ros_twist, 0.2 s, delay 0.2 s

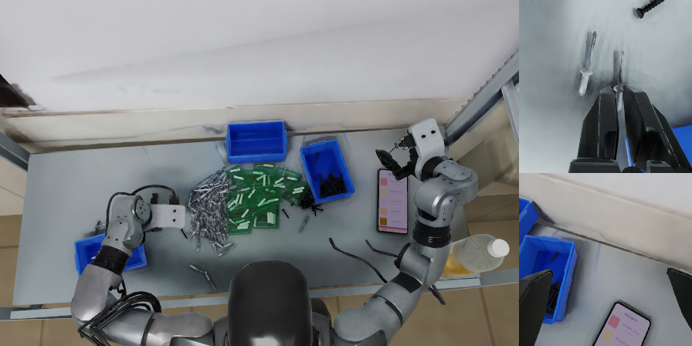R 374 -268 197, 71 32 -63, 39 -92 -3, 82. L 251 258 12, 0 -13 -99, -100 0 0, 7. Camera 51 25 989, 32 -1 -95, -2 -100 0

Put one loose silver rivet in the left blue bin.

right_twist: {linear: {x: 0.000, y: 0.000, z: 0.000}, angular: {x: 0.00, y: 0.00, z: 0.00}}
right_gripper: {position: 0.082}
left_twist: {linear: {x: 0.002, y: 0.007, z: 0.137}, angular: {x: 0.00, y: 0.00, z: 0.00}}
left_gripper: {position: 0.000}
